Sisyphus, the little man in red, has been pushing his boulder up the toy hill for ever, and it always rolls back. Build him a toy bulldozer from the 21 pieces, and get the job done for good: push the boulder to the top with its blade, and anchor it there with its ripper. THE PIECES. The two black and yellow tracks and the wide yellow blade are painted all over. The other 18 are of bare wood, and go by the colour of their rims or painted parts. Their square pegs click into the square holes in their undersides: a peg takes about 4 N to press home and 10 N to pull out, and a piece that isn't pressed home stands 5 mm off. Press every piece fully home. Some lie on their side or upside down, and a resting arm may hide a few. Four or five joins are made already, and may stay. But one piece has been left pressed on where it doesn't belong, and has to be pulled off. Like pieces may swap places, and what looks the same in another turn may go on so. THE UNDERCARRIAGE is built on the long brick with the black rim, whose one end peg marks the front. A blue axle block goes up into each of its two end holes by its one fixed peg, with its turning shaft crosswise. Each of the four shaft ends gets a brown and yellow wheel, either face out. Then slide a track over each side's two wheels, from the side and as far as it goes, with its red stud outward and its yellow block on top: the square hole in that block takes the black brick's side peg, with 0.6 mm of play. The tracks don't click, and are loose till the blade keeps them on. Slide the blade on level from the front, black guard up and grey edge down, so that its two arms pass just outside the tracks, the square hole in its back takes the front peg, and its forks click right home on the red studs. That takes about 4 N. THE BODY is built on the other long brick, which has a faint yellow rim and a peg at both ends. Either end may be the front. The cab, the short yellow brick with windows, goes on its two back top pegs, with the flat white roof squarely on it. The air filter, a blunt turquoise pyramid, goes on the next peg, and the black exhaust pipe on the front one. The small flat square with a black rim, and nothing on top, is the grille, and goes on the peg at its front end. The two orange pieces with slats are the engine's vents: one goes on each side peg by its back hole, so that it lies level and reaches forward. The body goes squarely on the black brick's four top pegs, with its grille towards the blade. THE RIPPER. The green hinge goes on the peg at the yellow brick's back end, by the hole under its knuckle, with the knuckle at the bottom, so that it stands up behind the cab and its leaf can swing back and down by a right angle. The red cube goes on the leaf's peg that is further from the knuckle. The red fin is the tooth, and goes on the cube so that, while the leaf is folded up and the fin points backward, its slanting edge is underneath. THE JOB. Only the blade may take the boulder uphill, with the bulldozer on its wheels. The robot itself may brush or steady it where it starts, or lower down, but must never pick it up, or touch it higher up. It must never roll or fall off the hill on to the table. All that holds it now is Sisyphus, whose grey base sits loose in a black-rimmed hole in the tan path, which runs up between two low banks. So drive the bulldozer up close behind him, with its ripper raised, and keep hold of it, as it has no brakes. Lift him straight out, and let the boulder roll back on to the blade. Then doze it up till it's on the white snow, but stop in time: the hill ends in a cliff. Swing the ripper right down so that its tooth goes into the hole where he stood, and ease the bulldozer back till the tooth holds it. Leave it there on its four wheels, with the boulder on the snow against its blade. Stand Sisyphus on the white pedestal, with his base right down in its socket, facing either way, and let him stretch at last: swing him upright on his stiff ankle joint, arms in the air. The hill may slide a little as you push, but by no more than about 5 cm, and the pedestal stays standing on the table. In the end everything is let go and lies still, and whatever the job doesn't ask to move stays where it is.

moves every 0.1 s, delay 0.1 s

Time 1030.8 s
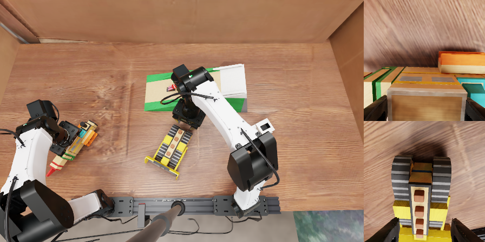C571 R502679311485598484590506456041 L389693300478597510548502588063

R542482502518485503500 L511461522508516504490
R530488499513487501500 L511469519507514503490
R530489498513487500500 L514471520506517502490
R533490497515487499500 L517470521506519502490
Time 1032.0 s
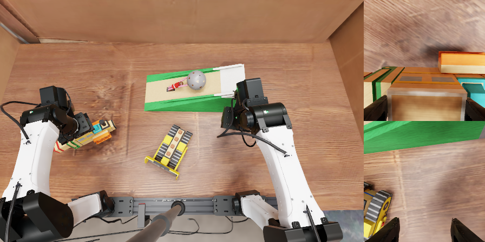C571 R539667310490594532598514490041 L406683306488598514588504547063

R525502488510489489500 L527467515507525500490
R521503489508491490500 L528468514508525500490
R514503491506492492500 L528468512508526500490
R511504492504494493500 L529468510507526499490
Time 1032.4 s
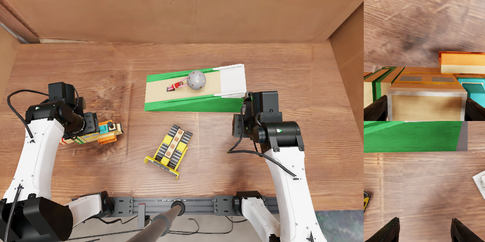C571 R548666307496591541600505498041 L413680308492599514597504524063

R506506495502495496500 L529467509507526499490
R504509497500497497500 L530468510508525499490
R502509497499497498500 L530469508508525498490
R501508497 L530469506508525498490
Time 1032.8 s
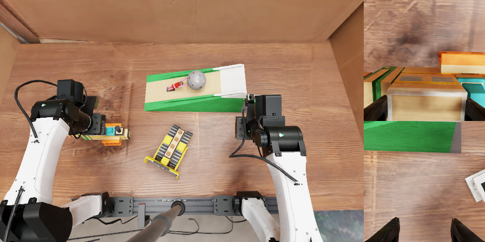C571 R550666307498590543600502501041 L421677308496599514600504499063

R500508497 L530468505508525498490
R500507497 L530468504508526497490
R500507497 L523471505509519497490
R500507497 L521472504509517497490
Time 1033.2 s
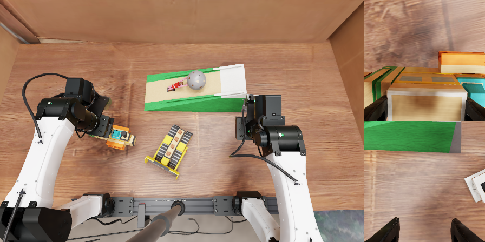C571 R550666307498590543600501502041 L428674307501599513597502475063

R500507497 L521472503508516497490
R500507497 L522471503508516497490
R500507497 L518473504509512497490
R500505498 L516476505508510497490
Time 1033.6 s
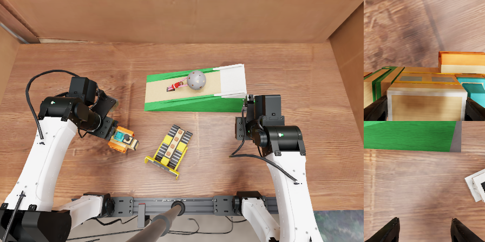C571 R550667307498591542600501502041 L432672306503599512592502462063

R500502499 L516477506507510497490
L517477506507511496490
L518478507507511496490
L518481507506511496490
